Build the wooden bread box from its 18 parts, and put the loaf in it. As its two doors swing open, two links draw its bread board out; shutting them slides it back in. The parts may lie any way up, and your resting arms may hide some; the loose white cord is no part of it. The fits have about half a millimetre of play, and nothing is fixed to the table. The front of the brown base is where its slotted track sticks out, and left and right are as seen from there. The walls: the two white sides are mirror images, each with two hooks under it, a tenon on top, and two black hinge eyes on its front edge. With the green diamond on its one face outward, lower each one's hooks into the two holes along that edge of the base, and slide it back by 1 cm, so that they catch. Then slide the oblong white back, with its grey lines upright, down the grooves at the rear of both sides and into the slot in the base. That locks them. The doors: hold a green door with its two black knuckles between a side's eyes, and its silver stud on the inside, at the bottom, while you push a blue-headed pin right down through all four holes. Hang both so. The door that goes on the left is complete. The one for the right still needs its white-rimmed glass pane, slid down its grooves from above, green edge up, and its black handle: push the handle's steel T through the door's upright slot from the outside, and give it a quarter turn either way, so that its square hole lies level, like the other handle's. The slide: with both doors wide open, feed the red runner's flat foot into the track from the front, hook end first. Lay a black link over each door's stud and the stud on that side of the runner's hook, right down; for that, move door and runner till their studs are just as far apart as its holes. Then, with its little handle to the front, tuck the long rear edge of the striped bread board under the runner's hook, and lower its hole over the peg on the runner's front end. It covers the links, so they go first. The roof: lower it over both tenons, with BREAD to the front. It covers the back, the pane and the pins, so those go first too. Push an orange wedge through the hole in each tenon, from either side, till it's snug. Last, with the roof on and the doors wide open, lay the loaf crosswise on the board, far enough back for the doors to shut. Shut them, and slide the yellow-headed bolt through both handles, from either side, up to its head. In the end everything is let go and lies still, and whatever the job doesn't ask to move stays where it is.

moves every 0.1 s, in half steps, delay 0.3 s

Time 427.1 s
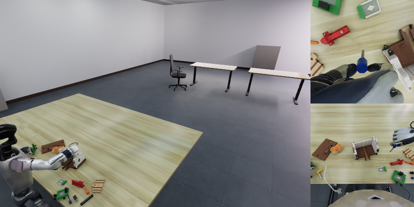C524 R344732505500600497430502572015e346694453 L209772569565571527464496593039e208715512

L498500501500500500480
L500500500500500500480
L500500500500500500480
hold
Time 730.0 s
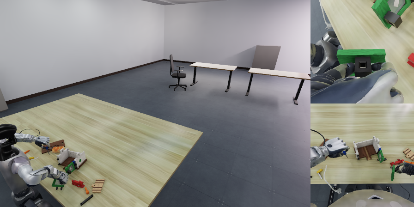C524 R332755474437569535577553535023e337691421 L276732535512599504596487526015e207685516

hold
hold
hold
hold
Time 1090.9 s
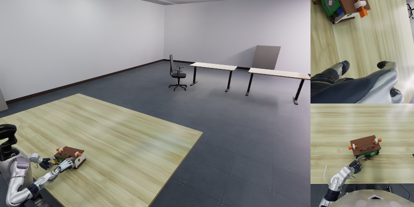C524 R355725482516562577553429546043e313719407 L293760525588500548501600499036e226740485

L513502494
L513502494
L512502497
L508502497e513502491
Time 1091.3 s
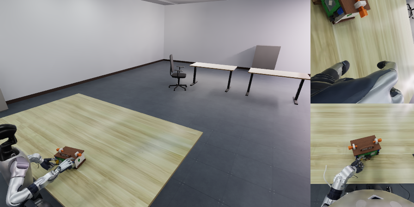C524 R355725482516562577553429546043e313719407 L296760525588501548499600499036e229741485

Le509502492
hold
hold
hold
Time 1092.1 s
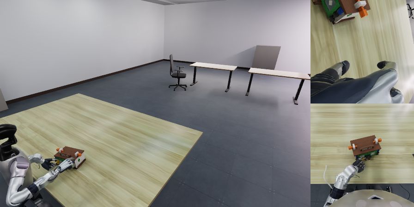C524 R355725482516562577553429546043e313719407 L298760524588501548499600499036e231741484

L514502496
L517500496
L514502496
L511502495
L507502496
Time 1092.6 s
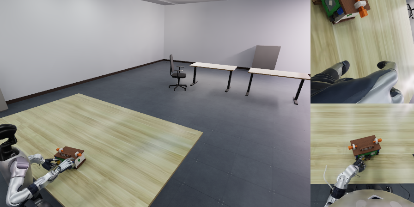C524 R355725482516562577553429546043e313719407 L299760524588501548499600499036e232741484

L507502496
L505500497
L505502497
L505500497
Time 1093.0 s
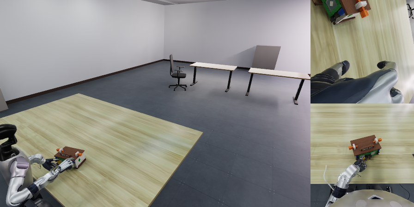C524 R355725482516562577553429546043e313719407 L300761524587501549499600500036e234741484

L507502496
L505502497
L505502497
L505500497
L505500497
L505500497
L505500497
L511502495
L516502495
L519502493500498500500
L519502493
L515502493
L510502494
L508502495
L508502495
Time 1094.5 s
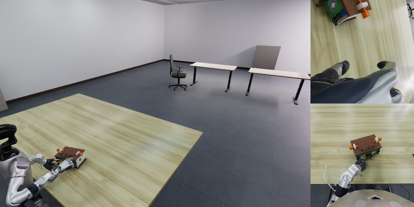C524 R355725482516562577553429546043e313719407 L302761524586501551499600500036e235742483

L508502495
L506502494
L506502494
L506502494
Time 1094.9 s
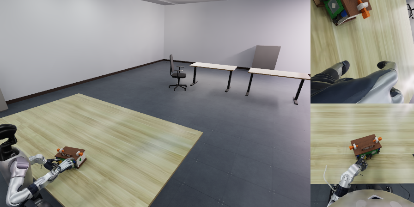C524 R355725482516562577553429546043e313719407 L303761524586501551499600500036e236742484

L506502494
L506502494
L506502494
L506502494
L506502494
Re498500501 L506502494e500500507
L502502496498500501500
L498502501497496499500
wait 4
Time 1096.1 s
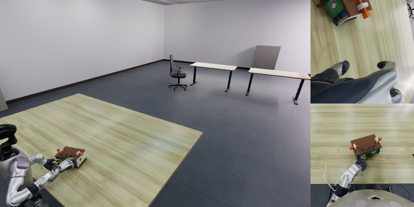C524 R355725482516562577553429546043e313719407 L303761524586501551499600500036e235742484

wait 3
L502500499
hold
hold
L503500501
L504500502
L504502500
L504502500
L503504498
L503504498
L503502498
Re498500501 L503502498e499500506
L502502496
L503500498
L504498500
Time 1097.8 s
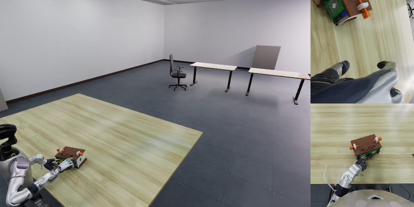C524 R355725482516562577553429547043e313719407 L303761524585501552499600500036e236742484

L506498501
L506498501
L506500501
L506502501
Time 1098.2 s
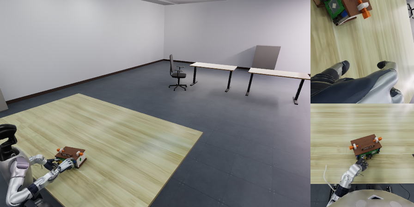C524 R354725482516562577553429547043e313719407 L303761524585501552499600500036e235742484

L506504501
L504504500
L503504498
L504504495
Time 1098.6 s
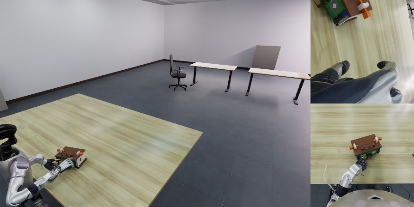C524 R354725482516562577553429547043e313719407 L303761524585501552499600500036e236742484

Re500500500 L502504496e499500506
L504502495
L504500495
L505500497
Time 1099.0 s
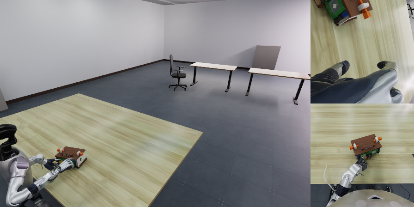C524 R354725482516562577553429547043e313719407 L303761524585501553499600500036e236742484

L505498497
L506498498
L507498500
L507498500
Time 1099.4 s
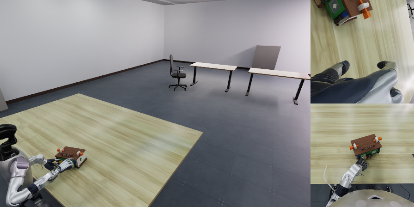C524 R354725482516562577553429547043e313719407 L303761524585501553499600500036e236742485

L507502500
L506504498
L505504497
L504504495
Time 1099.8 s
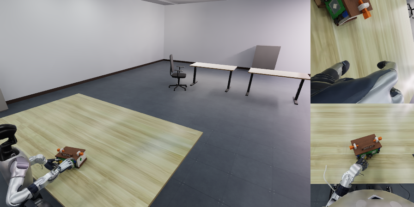C524 R355725482516562577553429547043e313719407 L304761524585501553498600500036e236742485

L504502495
L506502494
L507500496
L507500496
L506500494
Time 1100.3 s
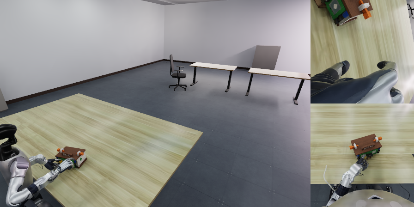C524 R355725482516562577553429547043e313719407 L304761524585501553499600500036e236742485

L506502494
L507502496
L507502496
L506500494
L504500495
L504500495
L504502495
L504500495
L505500497
L504500495
L504502495
L502500499500502500516
L498500501500502500516
L498500501500502500508
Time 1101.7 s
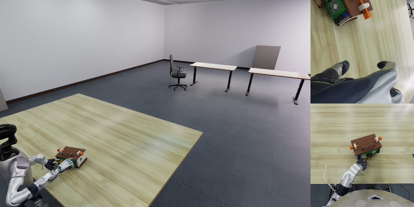C524 R355725482516562577553429547043e313719407 L304761524585501553499600499036e236742485

L503494501
L504494500
L504494500
L504492500
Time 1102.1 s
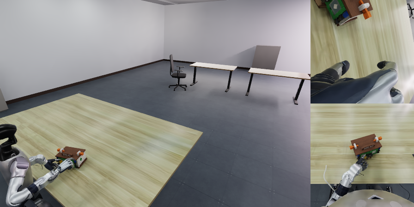C524 R355725482516562577553429547043e313719407 L303762524585503553497600500044e236742485

L504492500
L503494498
L503494498
L502496499
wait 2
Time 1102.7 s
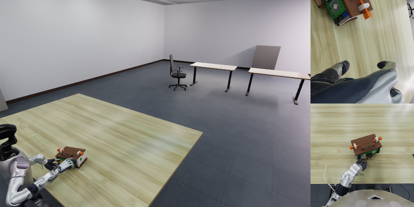C524 R355725482516562577553429547043e313719407 L303761524585502553497600499044e236742485

hold
hold
hold
hold
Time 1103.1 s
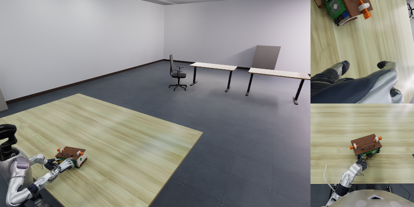C524 R355725482516562577553429547043e313719408 L304761524585502552498600500044e236742485

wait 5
R487512525493502504460
R475524549485502507460
R463530564479502508482
R459538566476504511500
R458540565474504512500
R460540564476504511500
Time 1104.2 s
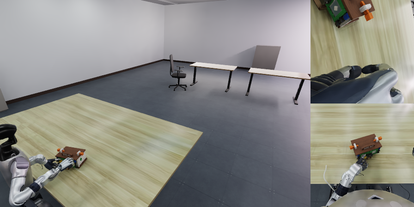C524 R352727487515566573555433549000e315722411 L304761524585502552498600500044e236742485

R459540562474502512500e509550584
R460542564474504512500e502546592
R462542563473504510500
R462540563474502507500
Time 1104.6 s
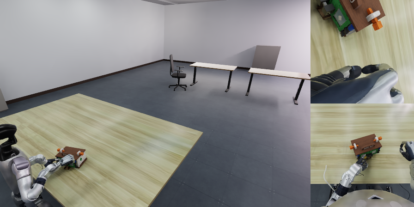C524 R345733501510577563561445557000e321731426 L304761524585502552498600500044e236742485

R463540564474502507500
R465536560477502508500
R475526542483500504500
R478520533487500501500
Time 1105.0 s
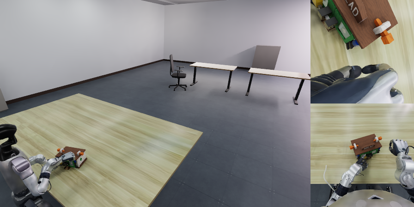C524 R339740513505586551566458563000e320737441 L304761524585502552498600500044e236742485

R480514532488500500500
R480510536491500501500
R483508530491498501500
R486506526493498500500
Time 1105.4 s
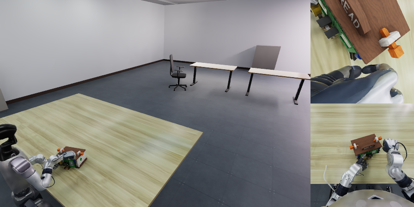C524 R335744519502590543568467566000e319738451 L304761524585502552498600500044e236742485

R486502523
R487500520497498499500
R487500520
R488498522497498499500
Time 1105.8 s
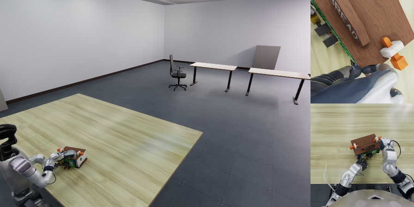C524 R333747523501593537569472567000e318738456 L304761524585502552498600500044e236742485

R488498522
R491494515
R492492510
R494488509
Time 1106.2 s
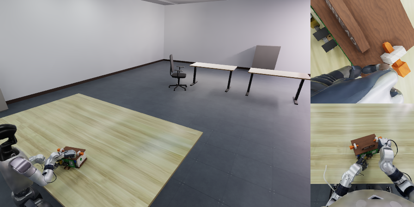C524 R332748525500594535570475567000e317738458 L304761524585502552498600500044e236742485

R494488509
R494488509
R492488510
R494492506
R498494504
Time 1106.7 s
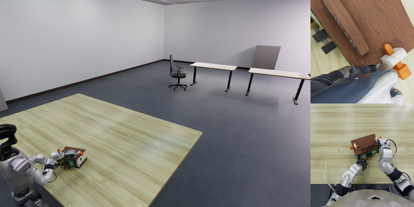C524 R332748525500594535569475567000e317737459 L304761524585502552498600500044e236742485

R498498501
R499498503
hold
R500506500
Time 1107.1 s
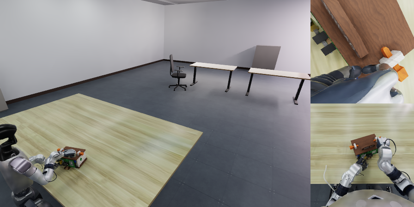C524 R331747526501593536568473568000e317737460 L304761524585502552498600500044e236742485

R500516500
R499516498
R497520499
R499520498
R499522498
R499522498
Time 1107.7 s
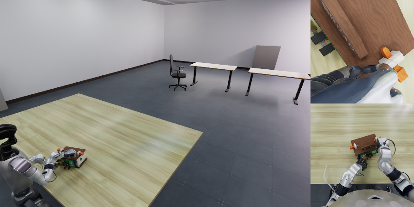C524 R332748527502593537568472568000e316738459 L304761524585502552498600500044e236742485

R497522499
R497522499
R496520498495500503500
R497518495493500504500
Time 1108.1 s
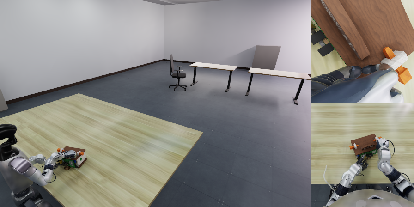C524 R332750527502593537568472567000e316738459 L304761524585502552498600500044e236742485

R496518493493500504500
R496518493492498505500
R496520493493498507500
R496520493493498507500
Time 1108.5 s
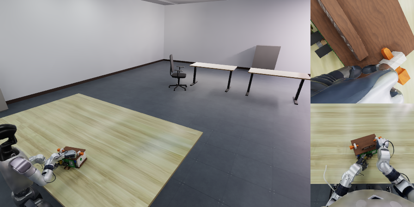C524 R332750527504592539568469567000e315738459 L304761524585502552498600500044e236742485

R494518494494498506500
R494518494493498504500
R494518494493500504500
R494518494493500504500
R496518493493500504500
R496516493493498504500
R496516493493498504500
R496518493493498504500 L486500490
R494516494493498504500 L471500481
R494516494493498504500 L461494473
R494518494493498504500 L461490473
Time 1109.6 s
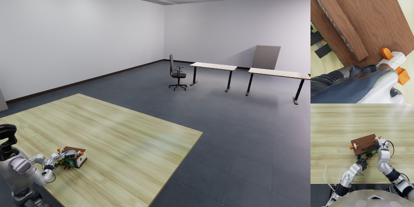C524 R332750527503592539568470566000e315738459 L303761524585502553498600499045e234741484

R494516494493498504500 L473462484502500496460
R494516494493498504500 L482436495502500496460
R494516494493498504500 L490404504502500496477
R494516494493498504500 L490388506
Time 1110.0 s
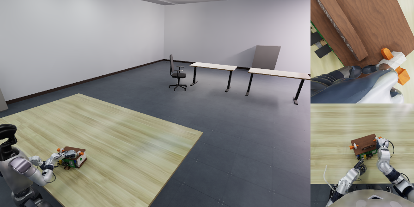C524 R332750527503592539568470566000e315738459 L296761520585503553497600499035e230741481

R494516494493498504500 L491388515495498496500
R494516494493498504500 L490398521488496493500
R494516494493498504500 L499472513474486500500
R494516494493498504500 L511538498456474502500
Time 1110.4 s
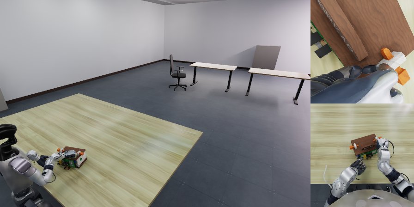C524 R332750527503592539568470566000e315738459 L295741521585498552501600503000e230739489

R494516494493498504500 L525580487461472506500
R494516494493498504500 L526580493480476513500
R494516494493498504500 L529572493491482513500
R494516494493498504500 L517574508496486512500
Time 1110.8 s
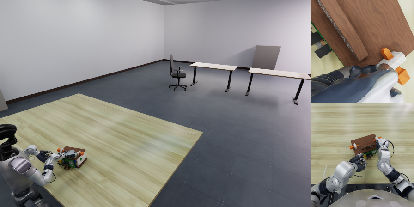C524 R332750527503592539568470566000e315738459 L297739521582506557501599488000e229735507

R494516494493498504500 L503572519499488510500
R494516494493498504500 L495560522501490509500
R494516494493498504500 L491546523499494506500
R494516494493498504500 L490534525
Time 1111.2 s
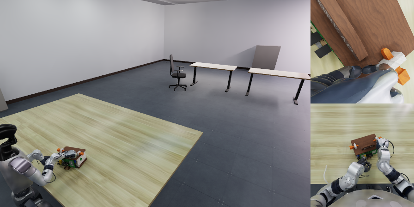C524 R332750527503592539568470566000e315738459 L301753520575516564496598480000e234738501

R494516494493498504500 L488528526
R494516494493498504500 L487524525e491504482
R494516494493498504500 L490518521e495506477
R494516494493498504500 L492514521
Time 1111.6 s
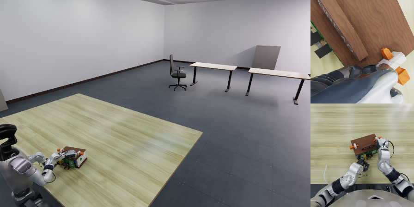C524 R332750527503592539568470566000e315738459 L300760522574518565494598480000e233738500

R494516494493498504500 L493508523507498503500
R494516494493498504500 L491512520
R494516494493498504500 L490514518e500506481
R494516494493498504500 L492510517e503508475
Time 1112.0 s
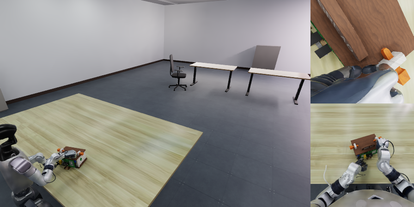C524 R332750527503592539568470566000e315738459 L299764524574519565494597478000e231739497

R494516494493500504500 L495504515
R494516494493500504500 L495498515506498501500
R496516493493500504500 L495500510
R496518493493498504500 L495500508
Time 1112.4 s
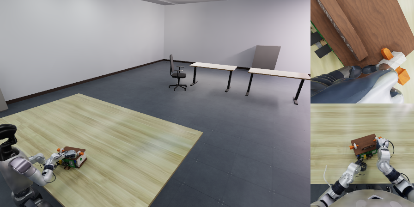C524 R332750527503592539568470566000e315738459 L298765526574519565494597478000e231740495

R496518493493498504500 L496500509
R496516493493498504500 L497500507
R494516494493498504500 L498500504
R494516494493498504500
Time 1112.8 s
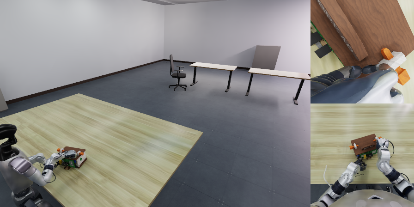C524 R332750527503592539568470566000e315738459 L297765526573519565494598479000e231740495

R494516494493498504500
R494516494493498504500
R494516494493498504500
R494516494493498504500
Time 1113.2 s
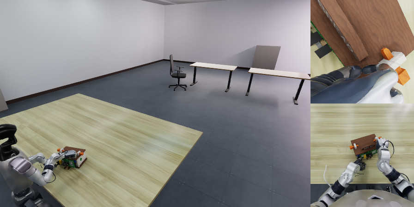C524 R332750527503592539568470566000e315738459 L297765527573518566494598480000e232740495

R494516494493498504500
R494516494493498504500 L509500499
R494516494493498504500 L517500496
R494516494493498504500 L521502496
R494516494493498504500 L522502493e527506483
R496516493493498504500 L520502494e528506480
R494516494493498504500 L518502495
R494516494493498504500 L512504500
R494516494493500504500 L516502495
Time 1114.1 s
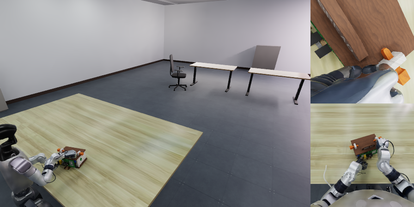C524 R332750527503592539568470567000e315738459 L302765526573518566495598479000e235741494

R494516494493500504500 L517500494
R496516493493500504500 L517500494
R496516493493500504500 L513500494e516502488
R496518493493498504500 L512500492e511502488
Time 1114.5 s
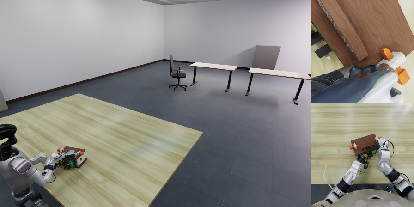C524 R332750527503592539568470567000e315738459 L303765526573518566494598480000e238741492

R496518493493500504500 L511498491
R496516493493498504500 L511498491
R496516493493500504500 L511498491
R496516493493500504500 L511498491
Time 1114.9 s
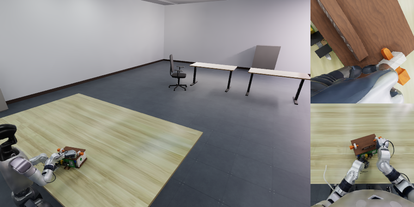C524 R332750527503592539568470567000e315738459 L304766527571519568493598480000e240741491

R496516493493500504500 L509498492
R496516493493500504500 L509498492
R496516493493498504500 L511498491
R496516493493498504500 L509498492
R496516493493498504500 L509498492
R494516494495500503500 L509498492
R494516494495500503500 L509498492
R496516493495500503500 L509498492
R497514495495500503500 L509498492
R498496497497500502500 L491498496500502500500
R499478498500500500500 L472498501
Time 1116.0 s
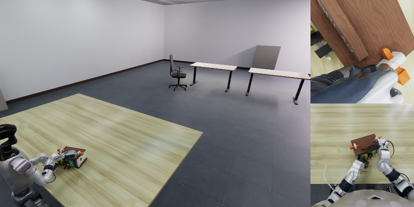C524 R332750527503592539568470566000e315738459 L304766527571519568493598480000e239741491

R498462494 L459490491
R501446490505500497500 L454482480499498498500
R514440477513500491540 L464454480499498491540
R520448464518500491540 L470430491503498486540
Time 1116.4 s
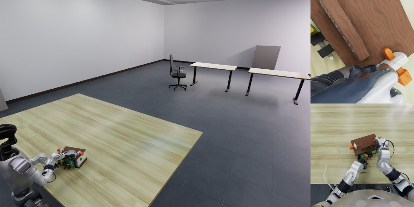C524 R331750527500593536569474568000e316738459 L301766526572519567492598481000e237741490

R520460464517500494531 L479430497505498485531e481498486
R525458458522500490510 L474444505511500495510e481496493
R532458446526498488505 L470458512518504505505
R539456435529496489500 L465460515525508510500
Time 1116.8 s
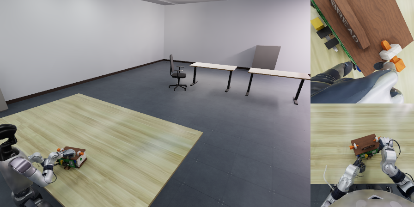C524 R333743521503592540568469567037e319737453 L294757524572514568497598482037e230741487

R537452436531496489500 L468466516525508513500
R536450437533496488500 L469472515523508514500
R536450437532496487500 L472476516523508514500
R526456459525496491500 L479484511516504511500
